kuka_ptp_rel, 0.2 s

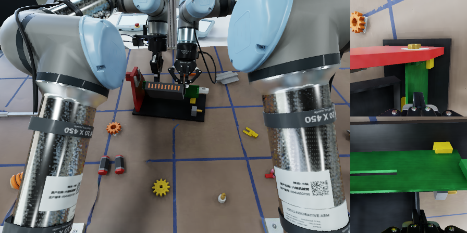R joints 103 -44 59 -70 -77 19, 551 -43 99, -62 10 -78, -18 -98 1, 4. L joints -104 -147 -41 -113 88 -93, 637 63 85, -50 8 -86, 85 -16 -51, 0. Camera -16 -11 612, 65 0 -76, -2 -100 -2

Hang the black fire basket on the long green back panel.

R: PTP_REL {A1 -0.03, A2 0.32, A3 -1.05, A4 0.17, A5 -0.33, A6 0.32}
R: GRIP(0.0)
L: PTP_REL {A1 -0.03, A2 -0.03, A3 0.06, A4 -0.02, A5 -0.02, A6 -0.02}
L: GRIP(1.3)
